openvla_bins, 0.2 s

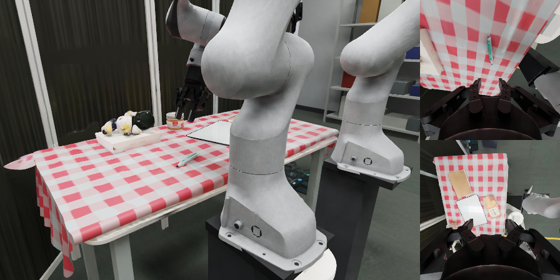R 268 -406 1008, -2 93 37, 62 30 -72, 85. L -80 -78 861, -29 96 -4, 79 22 -57, 45. Camera 378, 0 -94 -33

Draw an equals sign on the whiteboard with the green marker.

128 116 124 128 128 128 255 134 148 141 115 118 133 135
